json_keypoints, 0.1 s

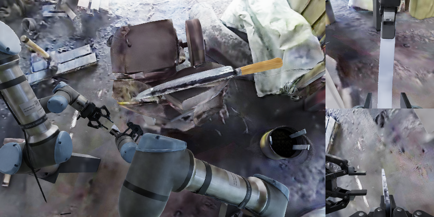R 219 201 309, 22 54 -81, -30 -75 -59, 8. L 255 292 261, -29 -76 -59, -94 34 1, 42. Camera 162 -217 1431, 21 21 -96, 30 -95 -14
{"right": {"points": [192.3, 135.6, 406.7, 223.1, 211.3, 317.7, 214.7, 190.0, 301.2]}, "left": {"points": [289.0, 382.7, 331.6, 225.6, 302.7, 261.3, 283.8, 281.3, 260.5]}}

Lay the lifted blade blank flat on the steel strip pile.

{"right": {"points": [192.3, 135.6, 406.7, 221.8, 208.1, 315.2, 215.9, 193.0, 303.5]}, "left": {"points": [281.3, 364.9, 317.8, 217.8, 285.0, 247.4, 276.3, 263.1, 247.2]}}
